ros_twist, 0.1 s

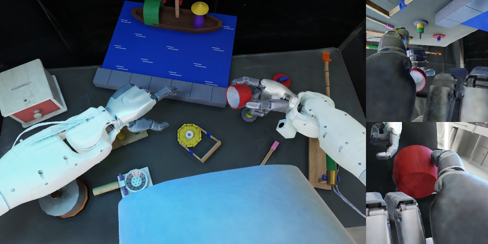R 452 -139 187, -26 93 26, -84 -35 41, 59, tips -49 -62 202, -47 -133 201, -20 -77 98, -1 -80 91, 17 -86 81. L 465 60 150, 20 -56 -80, 82 -36 45, 79, tips -58 55 199, -59 147 199, -20 75 101, 0 78 94, 18 84 83. Camera 173 44 791, 36 -4 -93, -11 -99 0

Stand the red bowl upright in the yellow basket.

right_twist: {linear: {x: 0.000, y: 0.000, z: 0.000}, angular: {x: 0.00, y: 0.00, z: 0.00}}
right_gripper: {position: 0.016}
right_thumb: {thumb_x: 0.000, thumb_y: 0.000, thumb_z: 0.000}
right_index: {index_x: 0.000, index_y: 0.000, index_z: 0.000}
right_middle: {middle_x: 0.000, middle_y: 0.000, middle_z: 0.000}
right_ring: {ring_x: 0.000, ring_y: 0.000, ring_z: 0.000}
right_little: {little_x: 0.000, little_y: 0.000, little_z: 0.000}
left_twist: {linear: {x: -0.052, y: -0.334, z: 0.092}, angular: {x: -1.33, y: 0.22, z: 0.16}}
left_gripper: {position: 0.082}
left_thumb: {thumb_x: 0.000, thumb_y: 0.000, thumb_z: 0.000}
left_index: {index_x: 0.000, index_y: 0.000, index_z: 0.000}
left_middle: {middle_x: 0.000, middle_y: 0.000, middle_z: 0.000}
left_ring: {ring_x: 0.000, ring_y: 0.000, ring_z: 0.000}
left_little: {little_x: 0.000, little_y: 0.000, little_z: 0.000}
